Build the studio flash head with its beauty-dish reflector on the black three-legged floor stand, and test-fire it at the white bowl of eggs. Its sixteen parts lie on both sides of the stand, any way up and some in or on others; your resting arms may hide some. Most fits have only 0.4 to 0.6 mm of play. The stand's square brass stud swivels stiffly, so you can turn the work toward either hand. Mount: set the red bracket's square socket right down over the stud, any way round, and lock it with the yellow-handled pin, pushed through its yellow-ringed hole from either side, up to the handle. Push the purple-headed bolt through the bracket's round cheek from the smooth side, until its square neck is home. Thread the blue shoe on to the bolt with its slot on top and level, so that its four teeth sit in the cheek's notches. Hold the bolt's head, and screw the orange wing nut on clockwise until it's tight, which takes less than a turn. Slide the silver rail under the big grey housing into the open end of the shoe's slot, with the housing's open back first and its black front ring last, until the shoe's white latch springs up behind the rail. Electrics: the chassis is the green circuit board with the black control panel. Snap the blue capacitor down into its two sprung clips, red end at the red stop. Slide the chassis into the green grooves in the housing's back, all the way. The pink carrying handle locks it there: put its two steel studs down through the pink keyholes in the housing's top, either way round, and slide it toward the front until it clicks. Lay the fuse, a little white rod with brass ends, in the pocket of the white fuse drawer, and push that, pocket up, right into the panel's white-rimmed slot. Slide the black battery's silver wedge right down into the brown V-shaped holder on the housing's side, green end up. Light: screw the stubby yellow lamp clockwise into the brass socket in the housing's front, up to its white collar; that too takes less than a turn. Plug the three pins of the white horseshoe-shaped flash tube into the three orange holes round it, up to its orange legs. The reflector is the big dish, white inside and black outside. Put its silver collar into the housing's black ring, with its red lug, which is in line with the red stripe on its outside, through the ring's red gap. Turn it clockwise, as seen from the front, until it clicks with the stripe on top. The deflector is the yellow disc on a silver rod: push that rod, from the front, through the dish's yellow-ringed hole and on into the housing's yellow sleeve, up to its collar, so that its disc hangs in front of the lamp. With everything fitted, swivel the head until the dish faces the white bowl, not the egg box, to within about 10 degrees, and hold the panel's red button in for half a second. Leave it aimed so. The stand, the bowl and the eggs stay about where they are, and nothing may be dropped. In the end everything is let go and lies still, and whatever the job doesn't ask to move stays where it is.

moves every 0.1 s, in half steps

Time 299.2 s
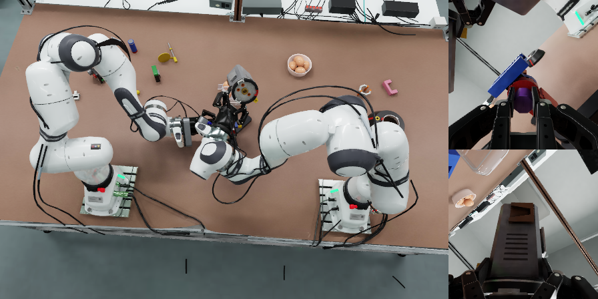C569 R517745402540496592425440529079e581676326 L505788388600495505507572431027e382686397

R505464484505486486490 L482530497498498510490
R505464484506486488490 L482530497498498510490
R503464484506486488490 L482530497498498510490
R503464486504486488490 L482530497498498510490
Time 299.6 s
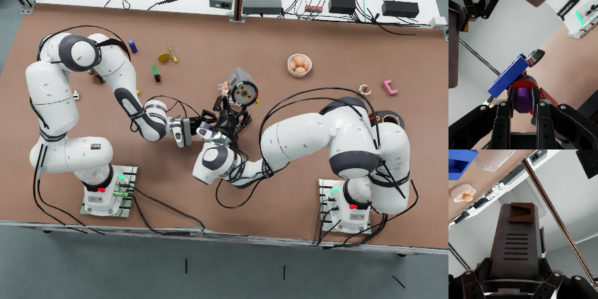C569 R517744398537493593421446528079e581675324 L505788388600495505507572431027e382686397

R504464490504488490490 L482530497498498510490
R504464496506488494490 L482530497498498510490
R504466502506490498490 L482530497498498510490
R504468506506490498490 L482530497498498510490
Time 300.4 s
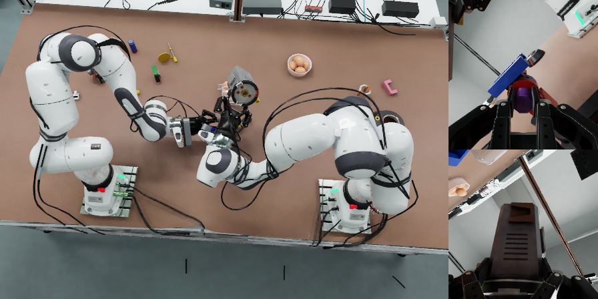C569 R517740397533490594418448523079e584673323 L505788388600495505507572431027e382686397

R504492504 L482530497498498510490
R498502504 L482530497498498510490
R496508504 L482530497498498510490
R494508504 L482530497498498510490
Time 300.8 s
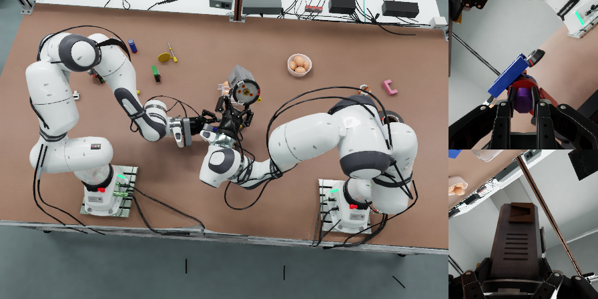C569 R518739397531490594417448522079e586671323 L505788388600495505507572431027e382686397

R494506504 L482530497498498510490
R496504502 L482530497498498510490
R496504502 L482530497498498510490
R496504502 L482530497498498510490
R496504500 L482530497498498510490
R496504500 L482530497498498510490
R496504500 L482530497498498510490
R496504500 L482530497498498510490
R496502500 L482530497498498510490
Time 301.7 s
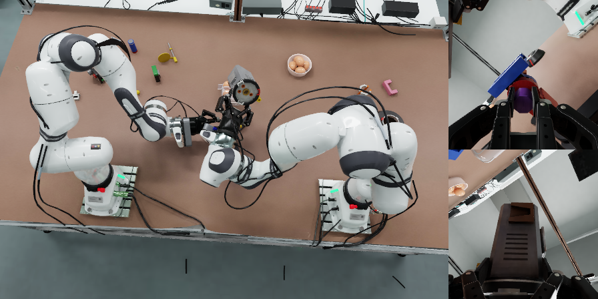C569 R518740398531490595417448522079e586672323 L505788388600495505507572431027e382686397

R496502500 L482530497498498510490
R496500500 L482530497498498510490
L482530497498498510490
L482530497498498510490
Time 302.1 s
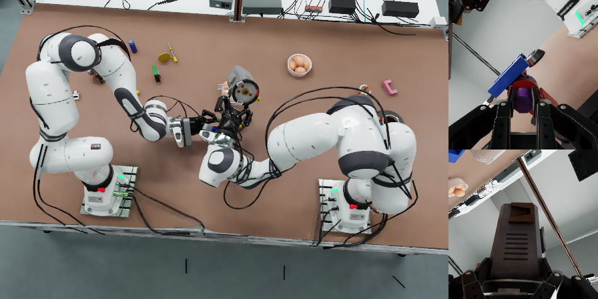C569 R517740398531490595417448522079e585672323 L505788388600495505507572431027e382686397

L482530497498498510490
L482530497498498510490
R503496474499496484490 L482530497498498510490
R502494448499492470490 L482530497498498510490
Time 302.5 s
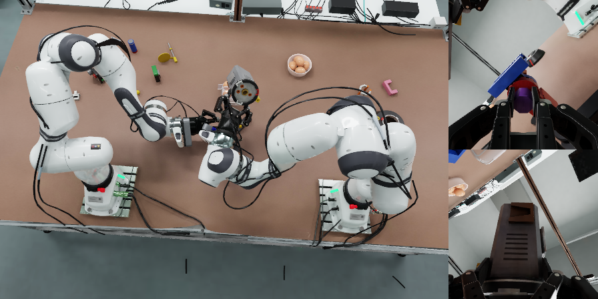C569 R517740397531490595416450522079e585672323 L505788388600495505507572431027e382686397

R503492426500486456490 L482530497498498510490
R506492414502482448490 L482530497498498510490
R512494411502480444490 L482530497498498510490
R517492415502480444490 L482530497498498510490
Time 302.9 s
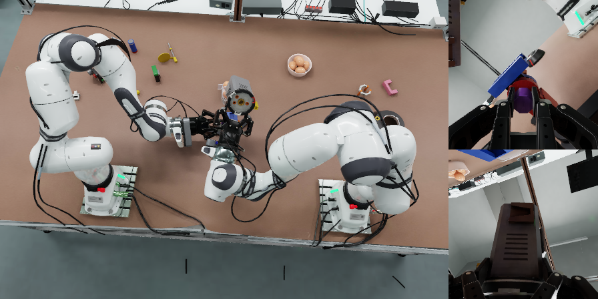C569 R515741386521483596405472516079e585672319 L505788388600495505507572431027e382686397

R521490423502480444490 L482530497498498510490
R523486427500480446490 L482530497498498510490
R523484429502480446490 L482530497498498510490
R525484431502480446490 L482530497498498510490
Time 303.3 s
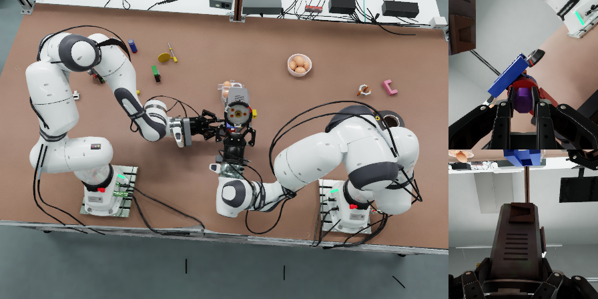C569 R514742375508479598400498508079e587670315 L505788388600495505507572431027e382686397

R525486433504480446490 L482530497498498510490
R525490437504480446490 L482530497498498510490
R526492441506478446490 L482530497498498510490
R526494443506478446490 L482530497498498510490
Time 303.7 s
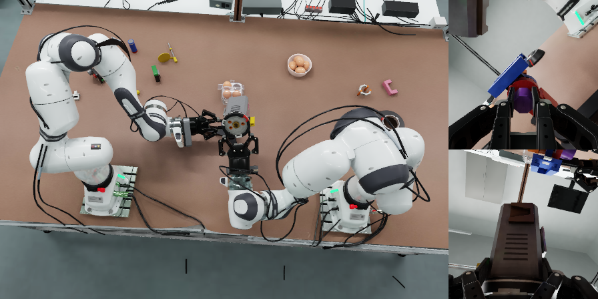C569 R514743365494477597403525500079e590668312 L505788388600495505507572431027e382686397

R524498447506478446490 L482530497498498510490
R524502451504478446490 L482530497498498510490
R522504455506478446490 L482530497498498510490
R522504459506476446490 L482530497498498510490
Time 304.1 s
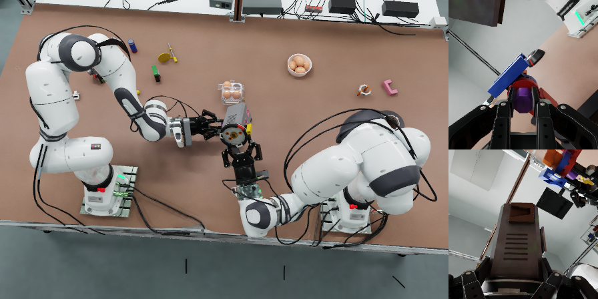C569 R514746357479477595413549493079e593666311 L505788388600495505507572431027e382686397

R525504465508476446490 L482530497498498510490
R525506467508476446490 L482530497498498510490
R527506473510476448490 L482530497498498510490
R527508475512476447490 L482530497498498510490
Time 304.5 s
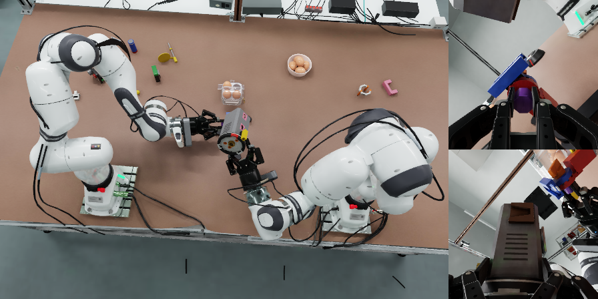C569 R513750352464481591431571488079e598663310 L505788388600495505507572431027e382686397

R527510481514476447490 L482530497498498510490
R527512483514476449490 L482530497498498510490
R528512491514476449490 L482530497498498510490
R528512497516476449490 L482530497498498510490
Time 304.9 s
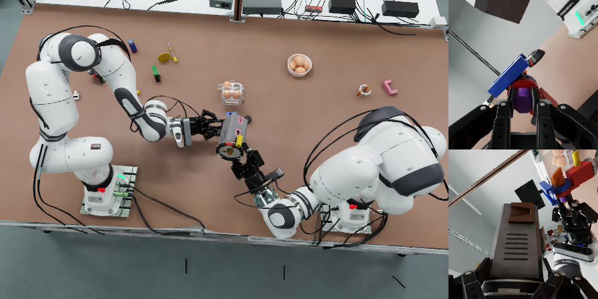C569 R512754349450486585452587486079e603661310 L505788388600495505507572431027e382686397

R530512507518476451490 L482530497498498510490
R531512517518476451490 L482530497498498510490
R533514525518476455490 L482530497498498510490
R533514529518478457490 L482530497498498510490
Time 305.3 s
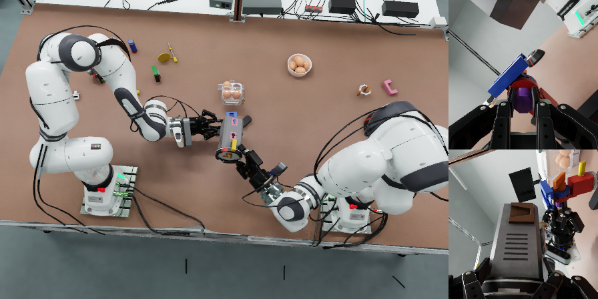C569 R512759349437492577476597491079e608658312 L505788388600495505507572431027e382686397

R533510533518480461490 L482530497498498510490
R533508531517482463490 L482530497498498510490
R533506533515486469490 L482530497498498510490
R533506535511488476490 L482530497498498510490
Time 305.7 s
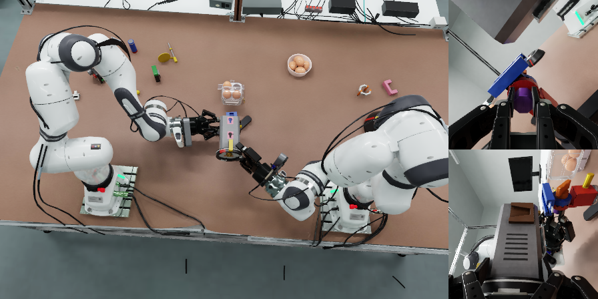C569 R511763352429497570494600497079e612657315 L505788388600495505507572431027e382686397

R533504535507492484490 L482530497498498510490
R533504533504496490490 L482530497498498510490
R531502527 L482530497498498510490
R529500521 L482530497498498510490
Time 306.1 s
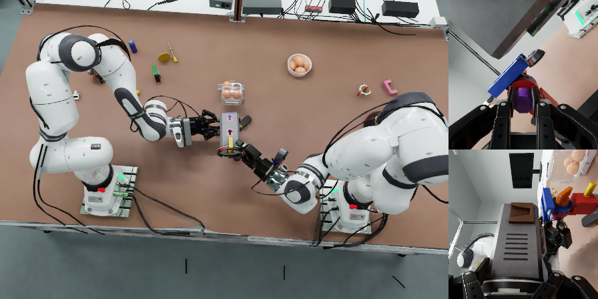C569 R512765356427499568498600500079e613657316 L505788388600495505507572431027e382686397

R527502519 L482530497498498510490
R527506521 L482530497498498510490
R527510525 L482530497498498510490
R527510523 L482530497498498510490
